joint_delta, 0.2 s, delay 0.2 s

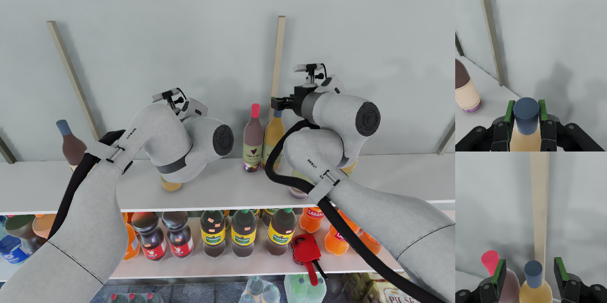R joints 33 -4 -18 -94 11 161 -8, 703 -175 321, 89 31 -33, 31 -95 -4, 60. L joints -34 -2 4 -89 68 106 -79, 638 233 273, 70 62 -34, 67 -74 1, 29. Camera -22 17 710, 77 -1 -64, -2 -100 -1

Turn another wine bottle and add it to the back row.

R477553437628862271098499 L512368560360477755614471
